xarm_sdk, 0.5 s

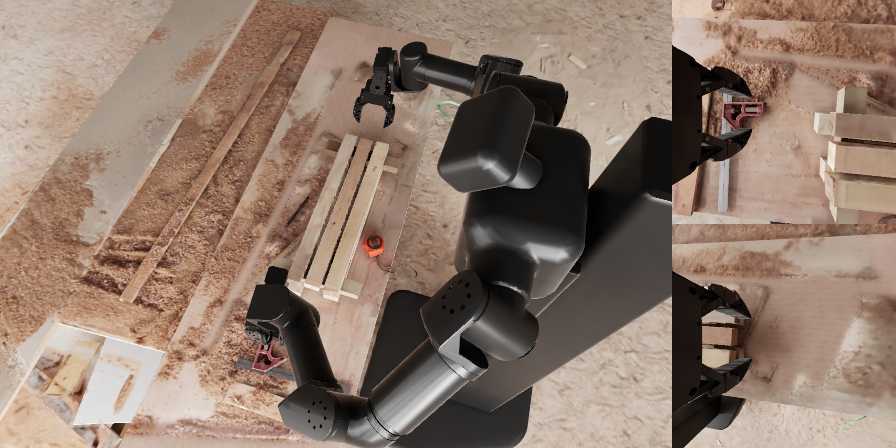R 358 -556 115, 6 0 -100, -100 -8 -6, 76. L 427 200 69, 8 -6 -100, -99 -8 -7, 59. Camera 145 522 1329, 15 -48 -86, -95 -30 0
right.set_servo_cartesian([358.4, -556.3, 114.5, -176.6, -0.1, -85.5])
right.set_gripper_position(613)
left.set_servo_cartesian([426.6, 199.6, 68.8, -176.0, -4.0, -85.5])
left.set_gripper_position(476)

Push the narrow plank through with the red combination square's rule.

right.set_servo_cartesian([355.2, -567.1, 106.2, -176.9, -0.1, -90.5])
right.set_gripper_position(607)
left.set_servo_cartesian([426.8, 199.7, 69.0, -175.9, -4.0, -85.5])
left.set_gripper_position(472)
